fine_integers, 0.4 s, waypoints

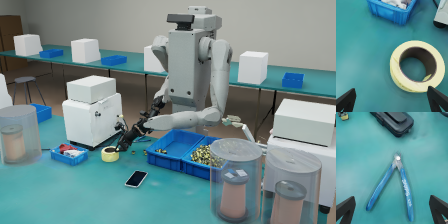R 255 -204 70, 61 -20 -77, -31 -95 0, 89. L 599 -172 102, 30 -69 -66, -91 -41 1, 89. Camera 1926 870 923, -83 -44 -34, -47 88 0
25545,-20385,6993,28226,-4494,10231,8915,59925,-17247,10155,21106,-13593,9451,8922

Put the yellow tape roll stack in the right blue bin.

25548,-20420,6990,28226,-4494,10231,8991,60114,-18458,9931,21017,-13836,9323,8897
